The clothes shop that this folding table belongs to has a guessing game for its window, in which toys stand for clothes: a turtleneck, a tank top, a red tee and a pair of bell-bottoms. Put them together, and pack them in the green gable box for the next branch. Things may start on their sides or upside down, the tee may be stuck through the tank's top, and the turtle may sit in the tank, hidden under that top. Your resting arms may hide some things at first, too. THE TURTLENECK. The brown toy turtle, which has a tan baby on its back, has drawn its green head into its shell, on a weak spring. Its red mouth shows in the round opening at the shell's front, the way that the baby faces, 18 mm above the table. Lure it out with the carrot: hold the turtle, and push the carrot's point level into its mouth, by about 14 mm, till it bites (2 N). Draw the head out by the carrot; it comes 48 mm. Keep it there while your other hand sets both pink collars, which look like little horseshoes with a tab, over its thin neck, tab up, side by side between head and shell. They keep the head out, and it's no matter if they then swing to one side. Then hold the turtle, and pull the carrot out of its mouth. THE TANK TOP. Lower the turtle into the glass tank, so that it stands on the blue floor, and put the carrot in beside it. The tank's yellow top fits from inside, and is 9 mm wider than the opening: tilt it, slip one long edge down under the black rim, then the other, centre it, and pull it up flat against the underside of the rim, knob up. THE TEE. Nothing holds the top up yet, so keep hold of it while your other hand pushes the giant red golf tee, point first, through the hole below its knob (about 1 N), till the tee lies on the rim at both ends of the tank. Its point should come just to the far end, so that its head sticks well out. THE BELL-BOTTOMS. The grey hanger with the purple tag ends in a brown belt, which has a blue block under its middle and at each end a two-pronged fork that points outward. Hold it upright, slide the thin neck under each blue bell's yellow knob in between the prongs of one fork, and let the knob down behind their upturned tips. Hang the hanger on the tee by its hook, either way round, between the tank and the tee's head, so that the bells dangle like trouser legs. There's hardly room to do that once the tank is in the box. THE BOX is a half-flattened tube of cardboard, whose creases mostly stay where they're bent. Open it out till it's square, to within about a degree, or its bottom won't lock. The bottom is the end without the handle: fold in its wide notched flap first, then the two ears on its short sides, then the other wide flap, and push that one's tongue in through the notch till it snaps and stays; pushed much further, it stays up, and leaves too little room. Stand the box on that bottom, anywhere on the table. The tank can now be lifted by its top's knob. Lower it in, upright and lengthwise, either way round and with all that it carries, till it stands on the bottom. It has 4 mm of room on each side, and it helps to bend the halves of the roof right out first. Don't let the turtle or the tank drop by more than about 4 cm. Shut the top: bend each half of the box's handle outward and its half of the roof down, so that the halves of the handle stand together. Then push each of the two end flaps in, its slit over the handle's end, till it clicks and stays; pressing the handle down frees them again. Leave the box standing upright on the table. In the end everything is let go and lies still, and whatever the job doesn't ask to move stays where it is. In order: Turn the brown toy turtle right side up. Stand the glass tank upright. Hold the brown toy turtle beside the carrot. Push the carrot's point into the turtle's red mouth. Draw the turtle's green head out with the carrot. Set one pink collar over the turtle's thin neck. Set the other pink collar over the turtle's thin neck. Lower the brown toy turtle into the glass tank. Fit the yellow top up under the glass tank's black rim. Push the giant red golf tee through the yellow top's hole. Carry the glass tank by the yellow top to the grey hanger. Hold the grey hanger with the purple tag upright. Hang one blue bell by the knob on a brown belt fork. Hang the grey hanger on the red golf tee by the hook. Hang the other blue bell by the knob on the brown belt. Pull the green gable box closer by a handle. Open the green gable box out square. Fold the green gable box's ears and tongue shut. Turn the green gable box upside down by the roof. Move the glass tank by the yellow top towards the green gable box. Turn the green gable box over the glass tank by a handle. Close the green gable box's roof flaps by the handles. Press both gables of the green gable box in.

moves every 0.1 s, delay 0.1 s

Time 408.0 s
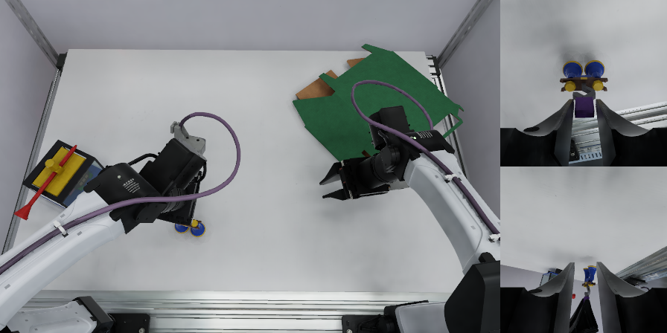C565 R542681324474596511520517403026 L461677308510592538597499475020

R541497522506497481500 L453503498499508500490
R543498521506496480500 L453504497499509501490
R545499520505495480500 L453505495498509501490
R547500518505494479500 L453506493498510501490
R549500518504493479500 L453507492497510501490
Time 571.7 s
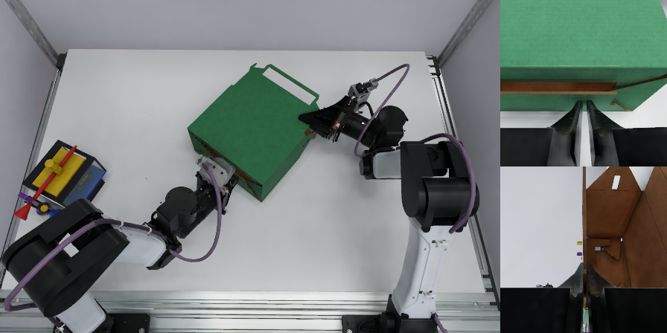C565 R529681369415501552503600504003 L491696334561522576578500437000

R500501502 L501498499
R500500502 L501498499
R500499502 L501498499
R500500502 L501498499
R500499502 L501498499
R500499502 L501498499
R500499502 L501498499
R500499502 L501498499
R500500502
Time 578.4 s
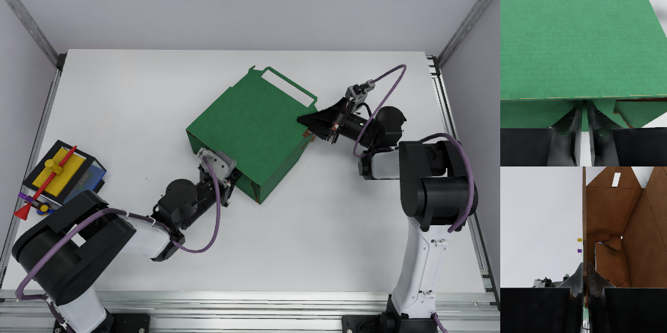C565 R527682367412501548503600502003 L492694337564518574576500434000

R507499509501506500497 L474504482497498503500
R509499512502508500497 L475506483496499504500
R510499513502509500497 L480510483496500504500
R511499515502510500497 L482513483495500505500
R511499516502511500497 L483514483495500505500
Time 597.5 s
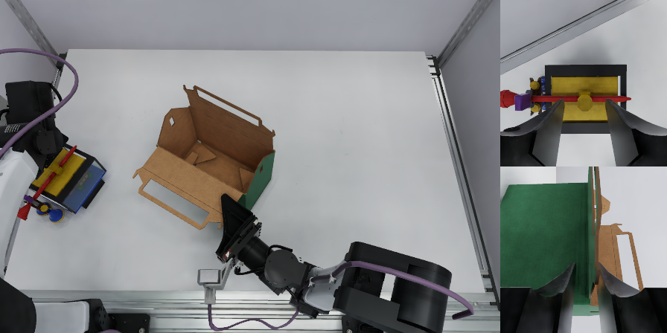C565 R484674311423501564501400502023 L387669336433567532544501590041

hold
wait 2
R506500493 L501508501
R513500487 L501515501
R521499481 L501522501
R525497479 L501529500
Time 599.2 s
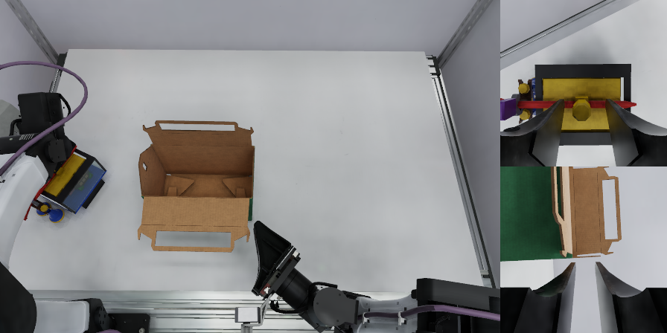C565 R502668295423498563504400500023 L386677337433567533544500590041

R508499496499501497500 L501508497
R508499497499501497500 L501508497
R508502497499501496500 L501508497
R506503496499501496500 L501508497
R504504498499501496500 L501507497
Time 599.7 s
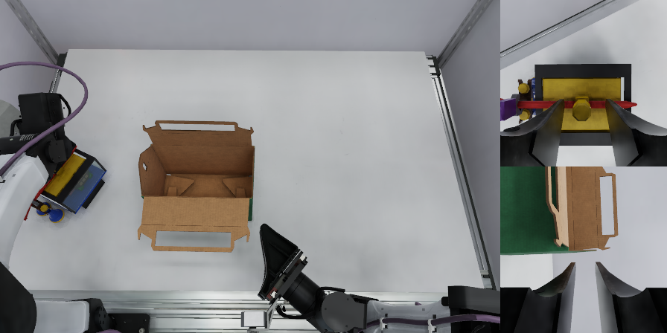C565 R504665293423497563504400501023 L386678336433567533544501590041

R503506500499501496500 L501504499
R502507501499501496500
R502505501499501497500
R502504501
R502503501
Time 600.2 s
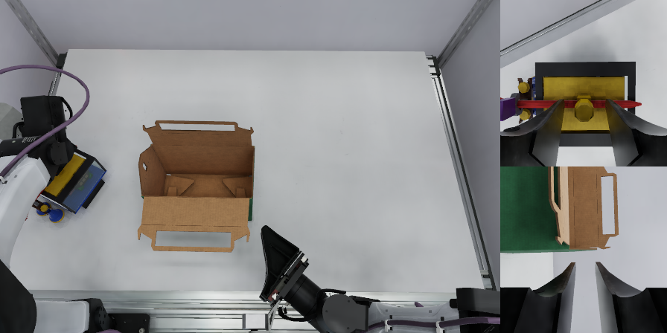C565 R504666293423498564503400501023 L386679336433567532544501590041

R502503501
R502503501
R502502501
R501502501
R501502501
R501502501
R501502501
R501502501
R501502501
R501502501 L500501500500501499460
R501502501 L500501500500501499460
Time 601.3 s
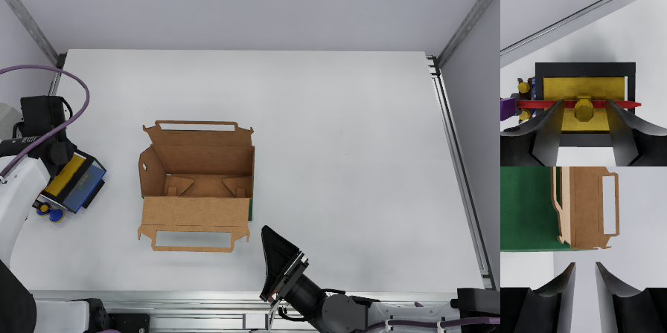C565 R505667293423499564502400501023 L386679336433567532544501590028

L500500500500501499472
L501500500500501499481
L501500500500501499481
L501500500500501499481
hold
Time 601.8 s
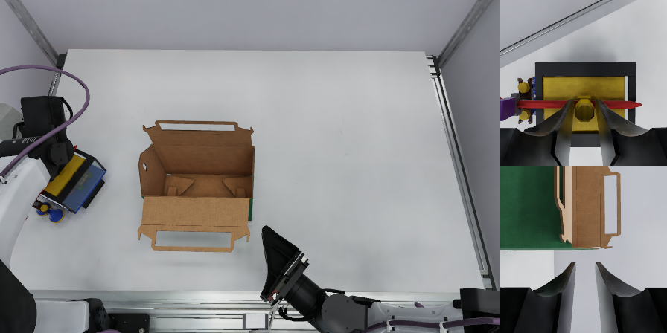C565 R505667293423500564501400501023 L386680336434567532544501590019

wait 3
L501496500
L501493500
L501489500
L501485500
L501481500
L501476500
L501468500
L499461501
L498454503503500502490
L496446508506499503490
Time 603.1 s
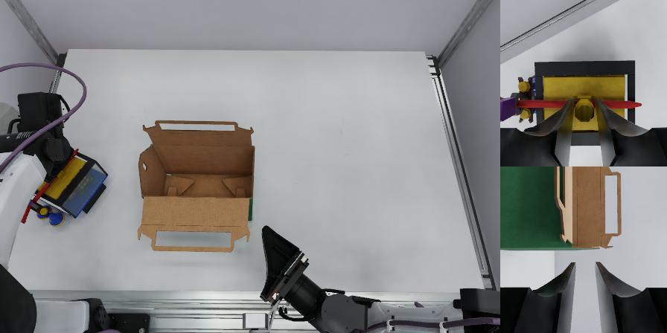C565 R505667293423500564501400502023 L388678333437572528546505589019

L495441511508499504490
L494439512509499504490
L495442510508499504490
L495444508507499504490
L495446506506499504490
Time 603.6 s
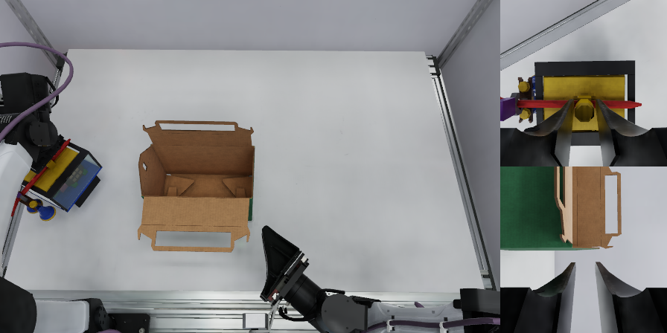C565 R505667293423500564501400502023 L388665335437572529546504589019

L495445505507499504490
L495446505507499504490
L495446505507499504490
L495455505507499504490
L495465504507499504490
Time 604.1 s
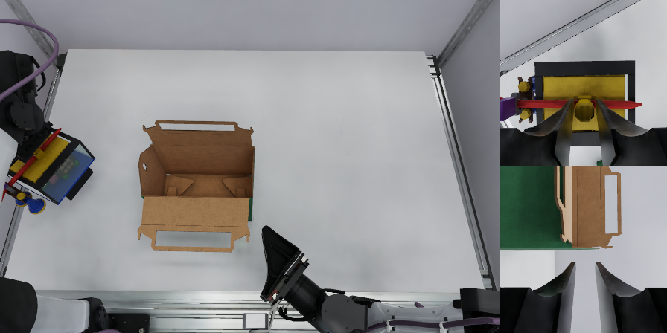C565 R505667293423500564501400502023 L388654335437572529546504589019

L495472503507499504490
L495474503507499504490
L495473505508499504490
L495473507509499504490
L495472507509499505490
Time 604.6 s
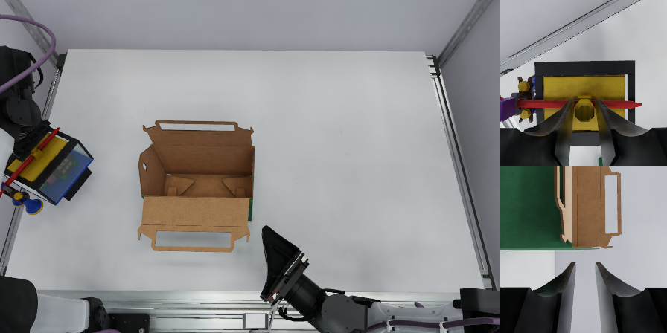C565 R505667293423500564501400502023 L388654334437573528546505589019

L495472507509499505490
L495472507509499505490
L494472507509499505490
L494472507509499505490
L494473507509499505490
L495474507508499504490
L500500500500500500490
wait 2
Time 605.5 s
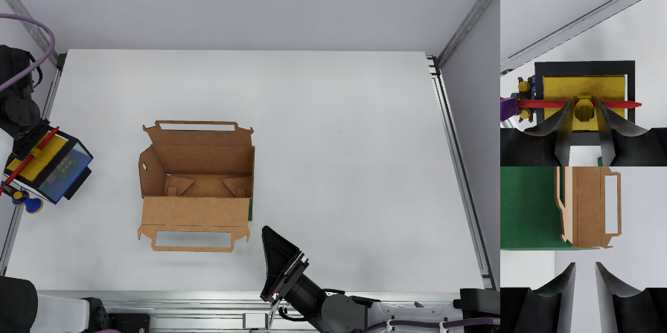C565 R505667293423500564501400502023 L388654334438573528546505589019

hold
L498495501
L498495501
L498495501
L497488503504499503490
L494476506508498505490
L493469507510498506490
L493470507510498506490
L493470507510498506490
L493473506509498506490
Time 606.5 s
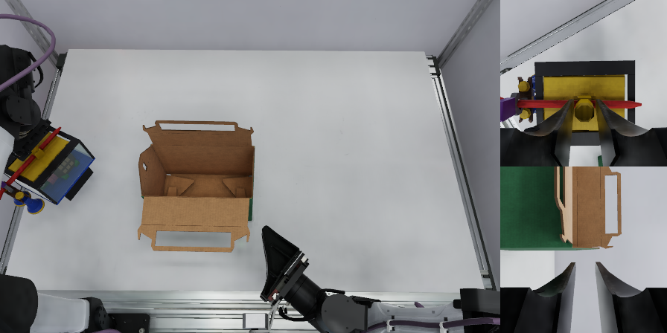C565 R505667293423500564501400502023 L389654335438573528546505589019

L493474505509498506490
L492474505509498506490
L492474505509498506490
L492474505509498506490
L493474506509498506490
L493474506509498506490
L493475505508498505490
L494476505508498504490
L495478505508499504490
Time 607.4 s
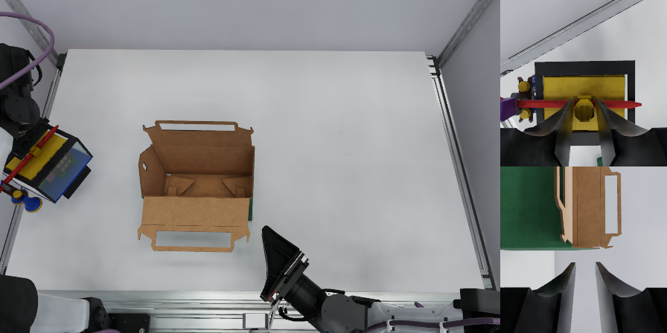C565 R505667293423500564501400502023 L388652335437572529546504589019

L496480504507499504490
L496481503506499504490
L495481503506499504490
L495481503506499504490
L495481503506499504490
L495481503506499504490
L495481503506499504490
L496482503506499504490
L497486502505499503490
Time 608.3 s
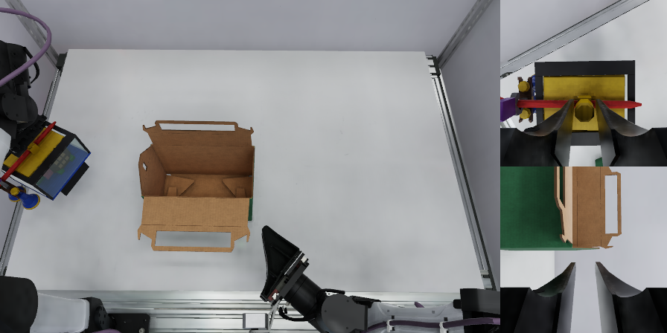C565 R505667293423500564501400502023 L387650336436570530545503589019

L498491501504499502490
L499494501503500501490
L499495501
L499495501
L500495501
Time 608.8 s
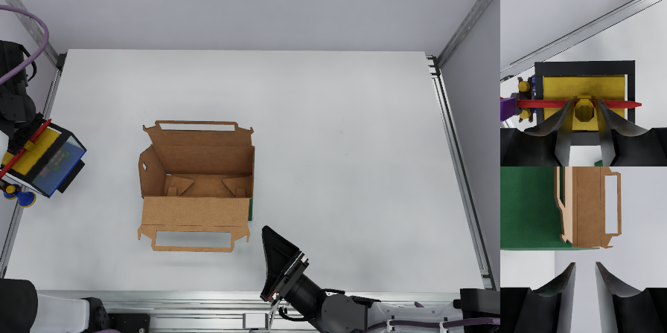C565 R505667293423500564501400502023 L387649336434569531545503589019

L500495502
L500496502
L500496502
L500496502
L501496502
L500496502
L500496502
L504490497503504500490
L508485492503508500490
L515476483503515500490
L521470477502522499490
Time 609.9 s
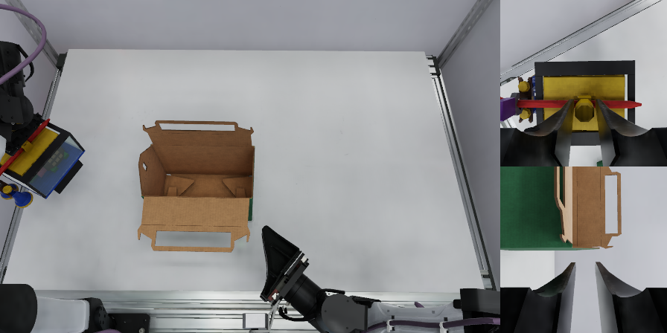C565 R505667293423500564501400502023 L387643333435566536550501587019

L528470472501528498490
L533475471498531497490
L535479472495533497490
L536481474494534497490
L537478477495535497490
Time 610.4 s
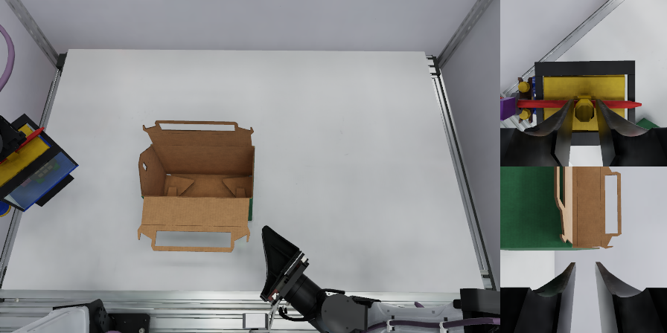C565 R505667293423500564501400502023 L394630320446565553571502571019

L538474478497536497490
L539472477499536496490
L540472477499537496490
L545478481498535496490
L550483485497534496490
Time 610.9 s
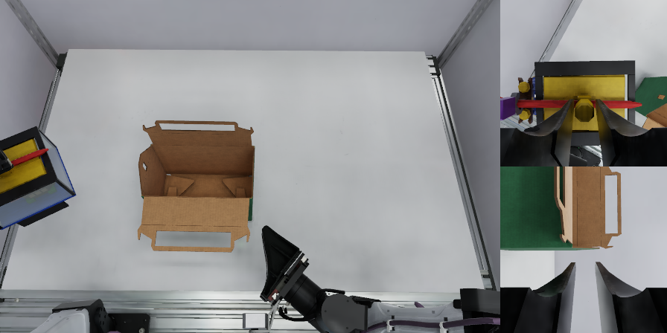C565 R505667293423500564501400502023 L404616308465565568590503543019

L543493495497527495490
L547500502497523494490
L550504507497518495490
L546504510498515495490
L549504515499510494490
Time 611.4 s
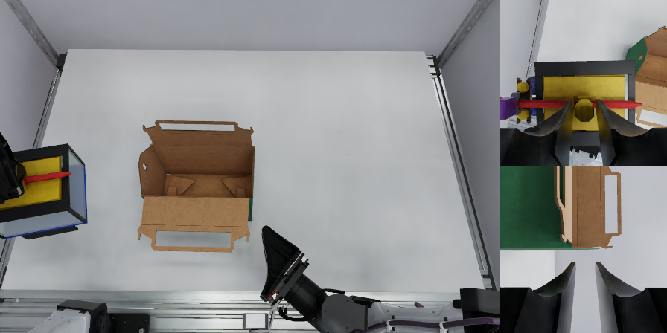C565 R505667293423500564501400502023 L420613302487566574599505513019

L546507519499504494490
L539509519499501496490
L545511520499501495490
L546512520499498495490
L539512520499497497490
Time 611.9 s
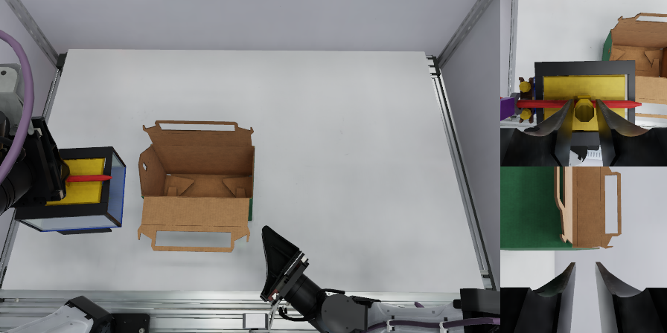C565 R505667293423500564501400502023 L434614305494566575600503505019

L546515520498499497490
L548516519498498497490
L542513517499498497490
L547514516499499497490
L549514517499499497490
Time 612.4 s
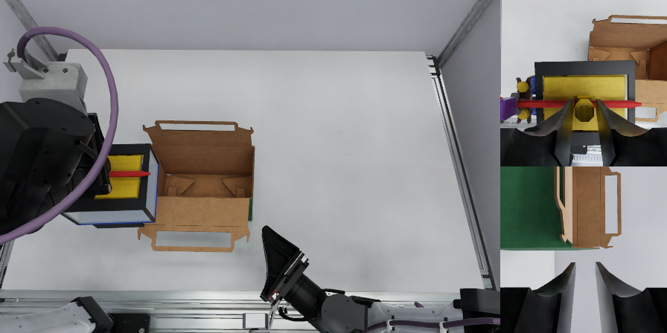C565 R505667293423500564501400502023 L447618308495567574600503503019

L543511516
L548511516501500497490
L550512516501500496490
L543510514501500497490
L547511514501500497490
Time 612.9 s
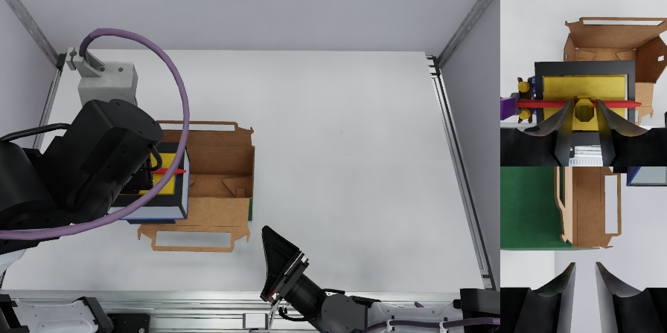C565 R505667293423500564501400502023 L459621310498567574600503500019

L550513514
L544511512501500498490
L544514515
L540515518500500498490
L531512516
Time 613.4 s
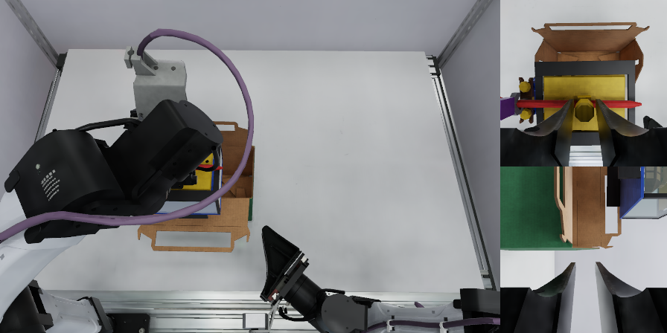C565 R505667293423500564501400502023 L472624314500567574600502498019

L526513519
L521514521
L516512518
L515514520
L513518520
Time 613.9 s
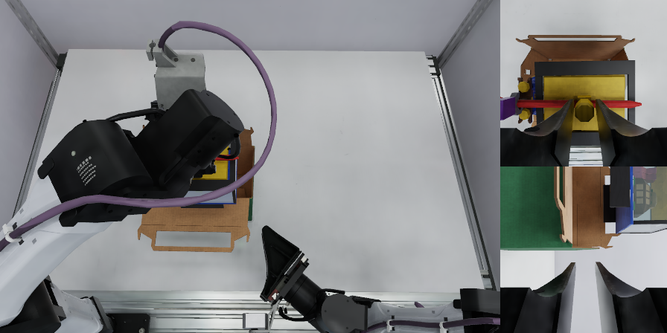C565 R505667293423500564501400502023 L477624319500565576600500499019

L513520519
L514521516497502501490
L515522514496502501490
L516522513496503500490
L516522513496503500490
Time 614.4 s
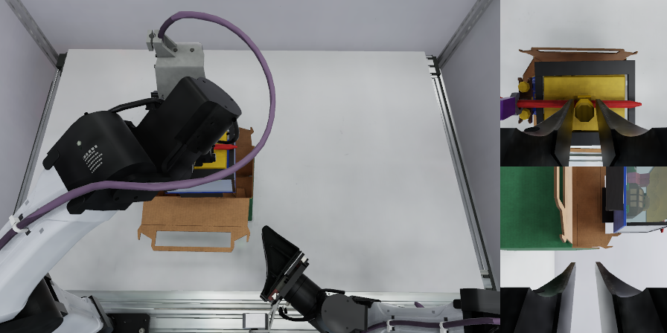C565 R505667293423500564501400502023 L476625324499564577600501501019

L516523514496503500490
L516522512496503500490
L516520510496503499490
L516520507495503499490
L516519505495503499490
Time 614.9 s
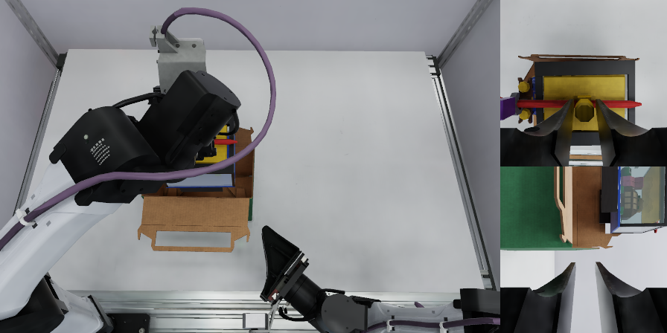C565 R505667293423500564501400502023 L476626326499563577600501501019

L516519505495503500490
L515519505495503500490
L515518504495503500490
L514517504496502499490
L514516504496502499490
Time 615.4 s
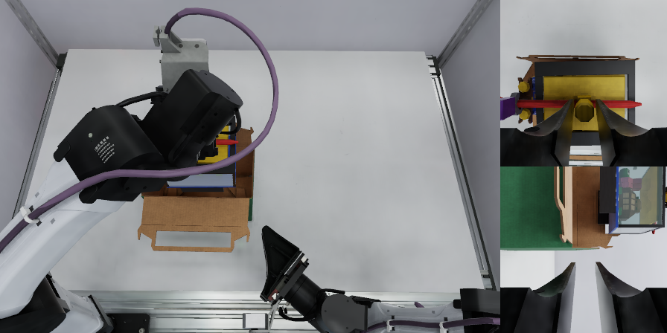C565 R505667293423500564501400502023 L477627326499564577600502500019

L514516504496502499490
L514516504496502499490
L514516504496502499490
L514516504496502499490
L513515503496502499490
L510513502497502499490
L505507501
L501502500
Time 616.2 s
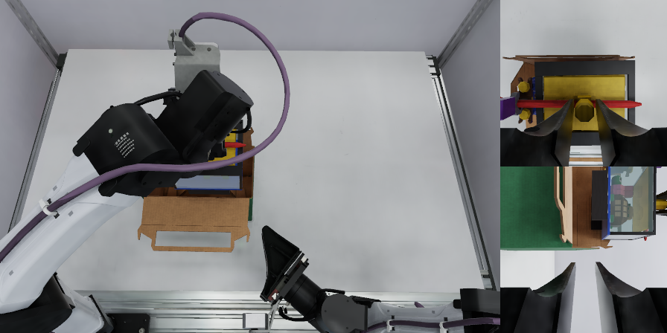C565 R505667293423500564501400502023 L480631327500567574600502498019

hold
hold
hold
L499500499
L498499499
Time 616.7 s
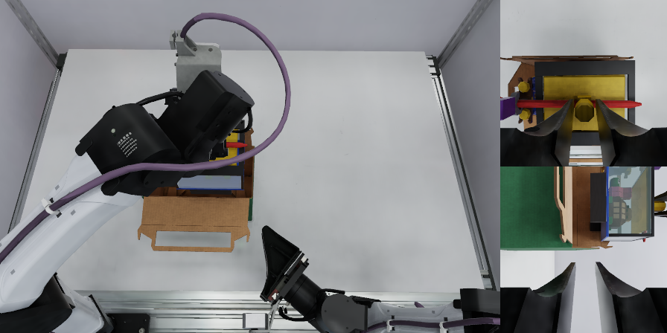C565 R505667293423500564501400502023 L480631328500567574600501498019

L499498499
L499498499
L499498498
L499498498
L499501501
L499504503
L499506505
L499505506500500500490
L499502505
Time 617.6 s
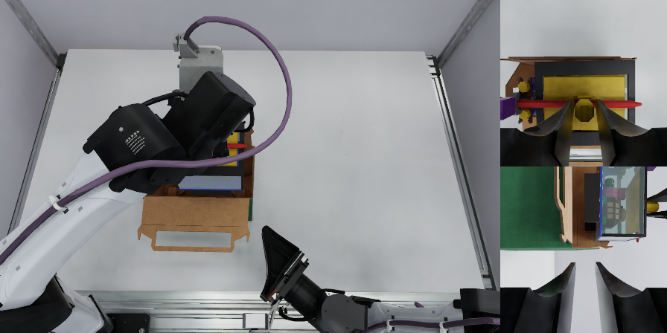C565 R505667293423500564501400502023 L480635329499568573600503499019

L500501505
L501502504
L500503504500501500490
L500502504
L499503503
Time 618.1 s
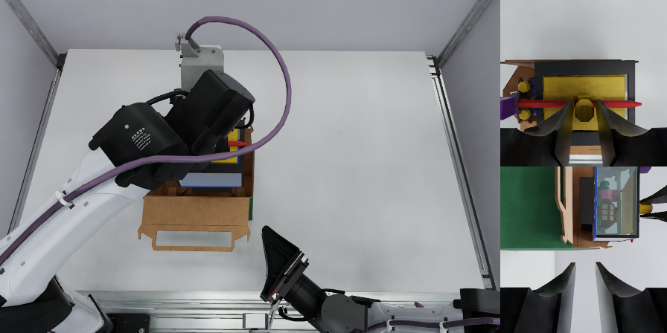C565 R505667293423500564501400502023 L480636331500567574600502499019

L499503502
L499502499
L499502497
L499502496
L499502496
